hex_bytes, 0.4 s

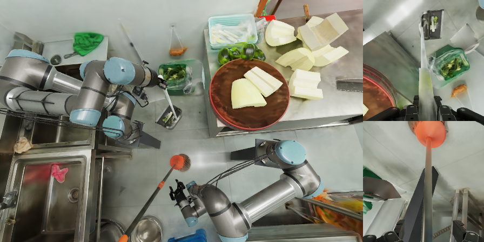R -165 1287 -182, -49 56 67, -65 28 -71, 75. L -144 648 370, 24 89 39, -81 -4 59, 25. Camera 984, -8 97 25, 100 8 0

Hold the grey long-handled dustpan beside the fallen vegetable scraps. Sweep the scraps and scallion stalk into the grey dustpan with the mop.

7FC7FD80480080080024386F81C73D8977F8930FFF
